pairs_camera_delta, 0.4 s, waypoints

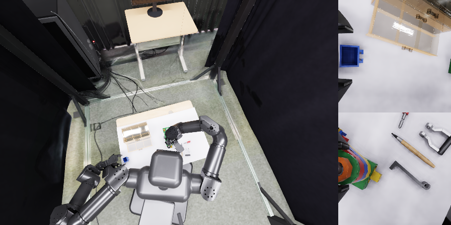R 15 248 1167, -3 35 94, -77 59 -24, 51. L -390 401 1131, 52 5 85, 46 82 -33, 71. Camera 1294, 2 -38 -92

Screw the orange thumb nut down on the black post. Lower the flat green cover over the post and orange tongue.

R: position x=-3 y=+0 z=+1 rotation rx=-0.6 ry=-10.5 rz=-22.4 grip=+1 | L: position x=+0 y=+0 z=+0 rotation rx=+0.1 ry=+0.0 rz=+0.0 grip=+1
